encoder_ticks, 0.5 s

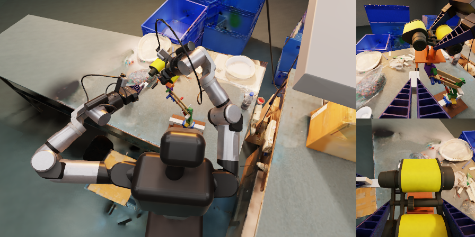R joints -121 -29 44 -46 -87 83 -98, 526 99 458, 44 56 -70, 84 -53 10, 89. L joints -113 120 -93 -128 114 14 90, 452 210 423, 80 -56 -22, -56 -83 6, 10. Camera -172 -22 1221, 49 3 -87, 8 -100 1
666,1715,2544,1524,1058,2997,935,89,764,3416,989,590,3347,2203,3070,10

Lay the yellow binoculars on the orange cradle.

654,1734,2553,1566,1061,3013,918,48,764,3416,989,590,3347,2203,3070,0
